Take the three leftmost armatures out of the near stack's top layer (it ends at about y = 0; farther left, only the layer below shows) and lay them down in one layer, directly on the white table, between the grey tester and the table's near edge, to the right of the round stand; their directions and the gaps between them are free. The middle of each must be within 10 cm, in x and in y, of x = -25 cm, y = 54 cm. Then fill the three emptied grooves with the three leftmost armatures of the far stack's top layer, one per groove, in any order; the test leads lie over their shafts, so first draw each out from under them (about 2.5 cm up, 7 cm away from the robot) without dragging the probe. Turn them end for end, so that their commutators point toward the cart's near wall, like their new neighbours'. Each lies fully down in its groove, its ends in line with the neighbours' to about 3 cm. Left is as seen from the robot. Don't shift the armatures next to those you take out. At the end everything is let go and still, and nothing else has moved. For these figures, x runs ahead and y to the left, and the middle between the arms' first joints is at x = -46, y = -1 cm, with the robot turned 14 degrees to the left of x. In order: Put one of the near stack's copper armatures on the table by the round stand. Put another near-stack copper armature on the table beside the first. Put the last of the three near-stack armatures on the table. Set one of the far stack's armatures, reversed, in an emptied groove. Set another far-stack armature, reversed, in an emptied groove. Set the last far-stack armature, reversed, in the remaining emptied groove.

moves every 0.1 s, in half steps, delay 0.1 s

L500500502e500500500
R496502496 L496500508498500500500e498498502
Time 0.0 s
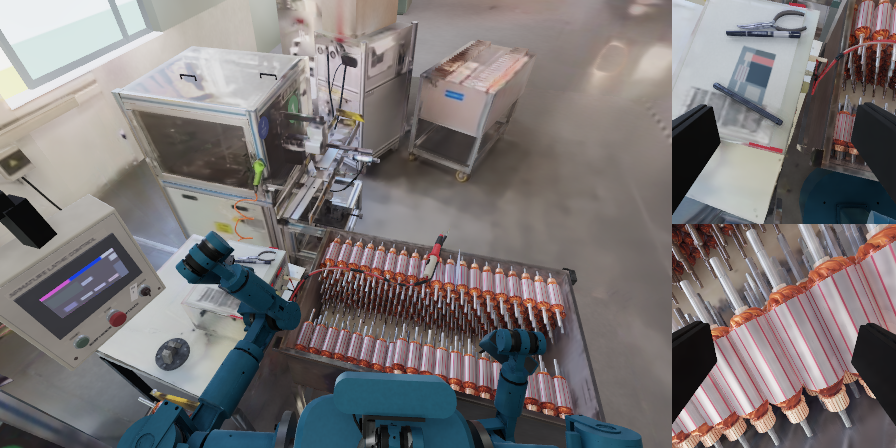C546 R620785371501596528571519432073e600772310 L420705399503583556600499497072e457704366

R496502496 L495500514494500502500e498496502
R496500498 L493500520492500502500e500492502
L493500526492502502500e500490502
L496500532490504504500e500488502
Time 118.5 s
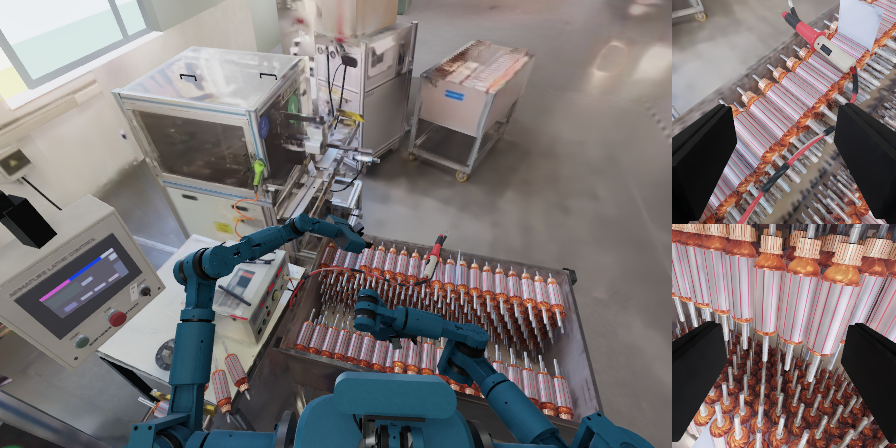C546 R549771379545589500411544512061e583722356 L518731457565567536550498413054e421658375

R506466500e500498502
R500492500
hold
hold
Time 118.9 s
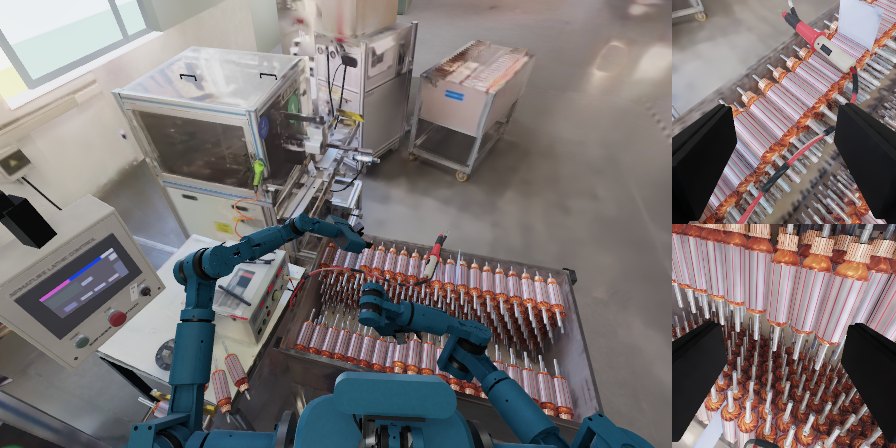C546 R551765380544590501411544510061e584720357 L518731457565567536550498413054e421658375

hold
hold
hold
hold
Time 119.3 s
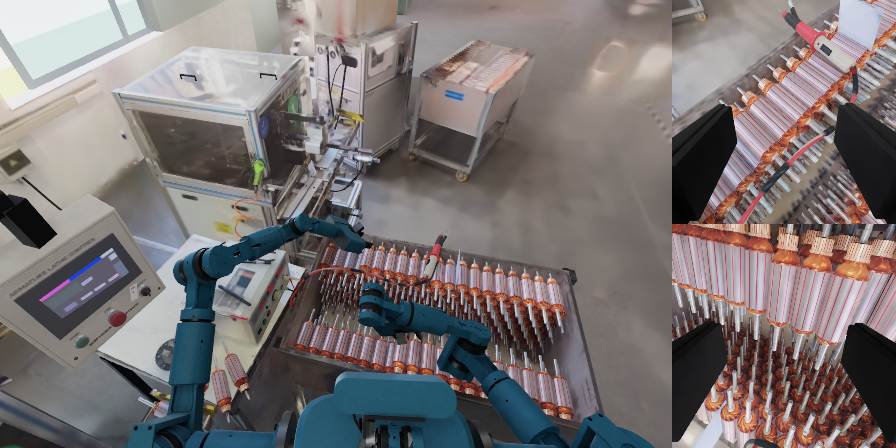C546 R551765380544590501411544510061e584720357 L518731457565567536550498413054e421658375

hold
hold
hold
hold
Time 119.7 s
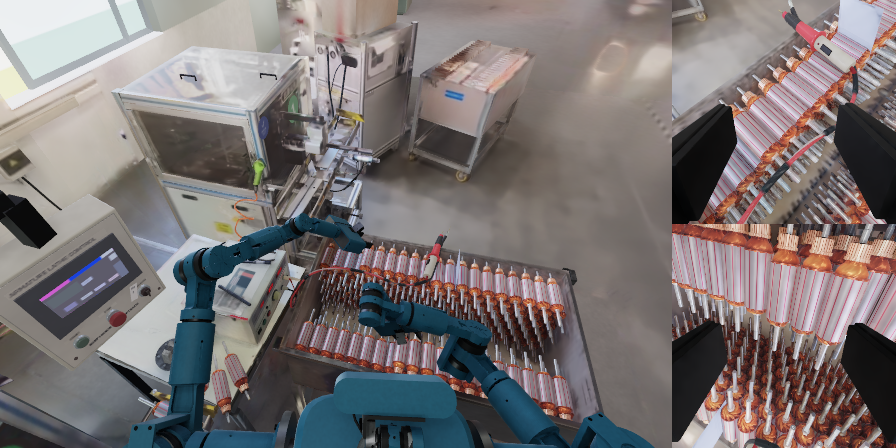C546 R551765380544590501411544510061e584720357 L518731457565567536550498413054e421658375

hold
hold
hold
hold
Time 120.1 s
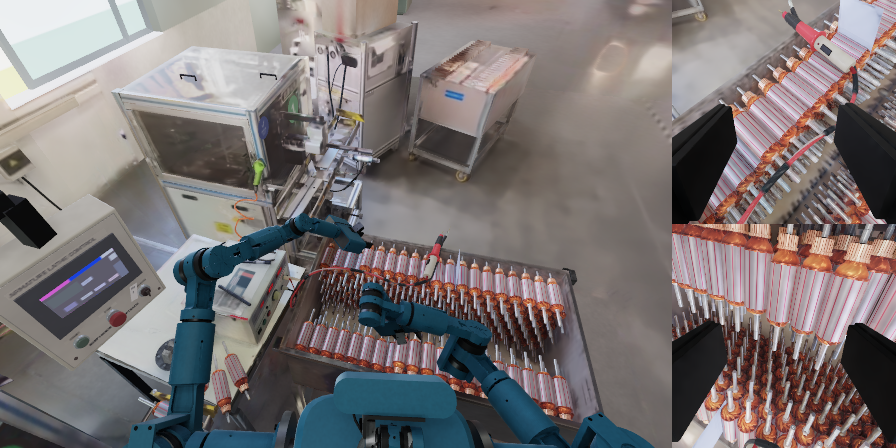C546 R551765380544590501411544510061e584720357 L518731457565567536550498413054e421658375

done
